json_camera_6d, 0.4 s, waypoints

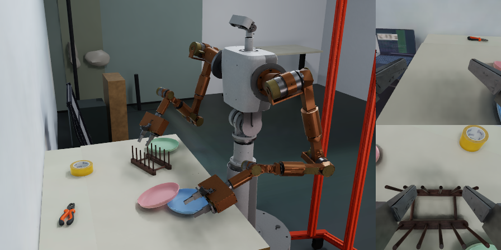R -229 88 1993, -48 87 -11, -65 -26 71, 62. L 15 304 1412, -86 47 -19, -37 -32 87, 84. Camera 906, 0 -94 -34
{"right": {"position": [-0.229, 0.088, 1.993], "rotation": [-0.592, -0.413, -0.692, -0.650, -0.263, 0.713], "gripper": 0.062}, "left": {"position": [0.015, 0.304, 1.412], "rotation": [-0.349, -0.822, -0.451, -0.365, -0.324, 0.873], "gripper": 0.084}}

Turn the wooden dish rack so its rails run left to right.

{"right": {"position": [-0.227, 0.090, 1.986], "rotation": [-0.595, -0.405, -0.694, -0.655, -0.257, 0.711], "gripper": 0.062}, "left": {"position": [0.016, 0.303, 1.409], "rotation": [-0.346, -0.824, -0.449, -0.365, -0.323, 0.873], "gripper": 0.084}}
